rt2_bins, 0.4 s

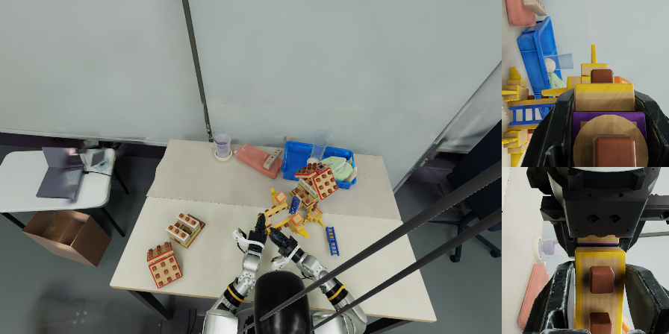R 314 -12 184, 67 74 6, -4 -5 100, 31. L 365 22 188, 98 -20 4, -6 -6 100, 31. Camera -103 78 1016, 66 -1 -75, 2 -100 3

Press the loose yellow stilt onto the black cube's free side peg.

0 130 129 129 128 128 128 255 127 125 128 128 128 126 255
